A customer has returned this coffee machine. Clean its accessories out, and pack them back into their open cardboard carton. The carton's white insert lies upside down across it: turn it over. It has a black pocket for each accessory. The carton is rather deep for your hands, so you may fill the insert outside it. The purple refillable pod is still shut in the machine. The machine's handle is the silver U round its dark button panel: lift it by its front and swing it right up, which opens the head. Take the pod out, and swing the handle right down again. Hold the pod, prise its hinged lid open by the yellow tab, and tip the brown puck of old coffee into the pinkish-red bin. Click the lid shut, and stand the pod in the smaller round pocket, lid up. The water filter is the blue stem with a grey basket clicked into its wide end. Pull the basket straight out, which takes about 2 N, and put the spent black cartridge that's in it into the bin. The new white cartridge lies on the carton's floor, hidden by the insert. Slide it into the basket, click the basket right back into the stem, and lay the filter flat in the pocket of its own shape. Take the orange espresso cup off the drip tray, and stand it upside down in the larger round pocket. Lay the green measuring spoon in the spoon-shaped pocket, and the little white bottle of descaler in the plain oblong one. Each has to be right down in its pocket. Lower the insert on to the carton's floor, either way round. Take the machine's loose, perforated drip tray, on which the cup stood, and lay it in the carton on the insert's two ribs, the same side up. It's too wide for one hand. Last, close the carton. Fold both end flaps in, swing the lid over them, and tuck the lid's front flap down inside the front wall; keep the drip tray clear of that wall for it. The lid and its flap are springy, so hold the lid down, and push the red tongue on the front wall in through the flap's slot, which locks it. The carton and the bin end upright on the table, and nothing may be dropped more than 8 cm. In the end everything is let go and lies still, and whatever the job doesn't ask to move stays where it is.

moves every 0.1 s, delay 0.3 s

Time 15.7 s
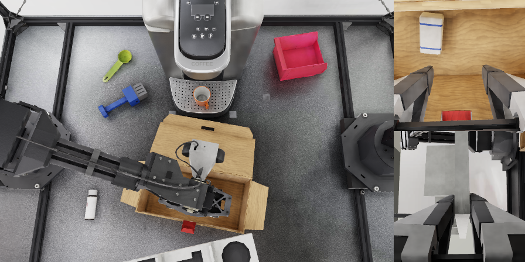C574 R523643223422499563499600501013 L497690261498600500598502483047

L500497500
hold
hold
hold
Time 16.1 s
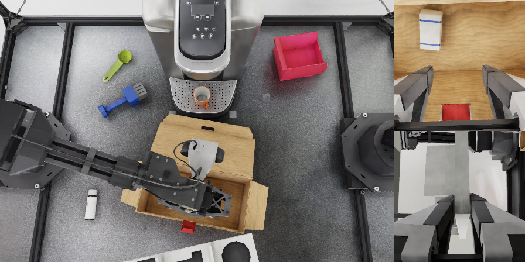C574 R523643222422499563499600501013 L497688261499600499598501483047

hold
L494504505500503500500
L488507508500507500500
L485512513500510499500
L484515515500510499500
L489519513500506500500
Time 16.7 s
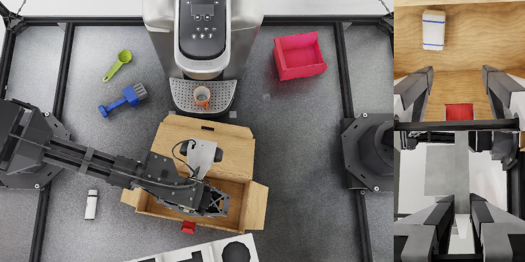C574 R523643222422499563499600501013 L495689262499600500598501479047

L495520510
L499522506
L500526504
L499530504
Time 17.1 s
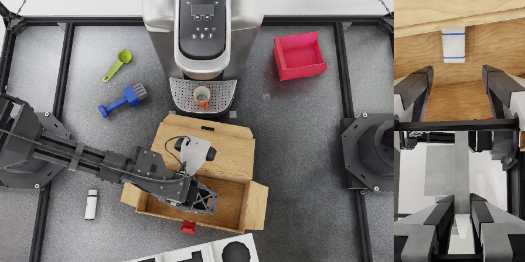C574 R523643222422499563499600501013 L490694265500600499596500470047

L499531504
L498524505
L498516504
L498511505
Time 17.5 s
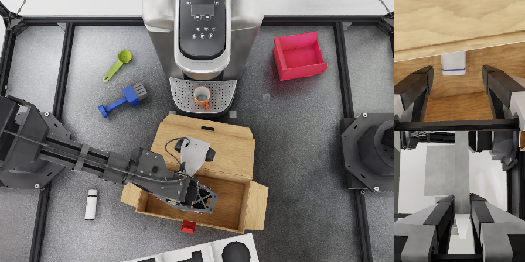C574 R523643222422499563499600501013 L491700265501600499596498470047

L497511504
L498510504500501502465
L498510504500501502465
L498507504500500502479
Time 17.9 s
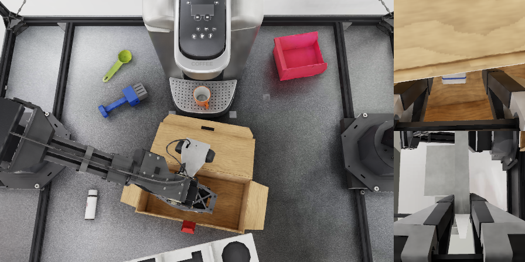C574 R523643222422499563499600501013 L491701265501600499595498470047

L499506503501500501488
L499506503501500501488
L499506503501499501488
L500494503
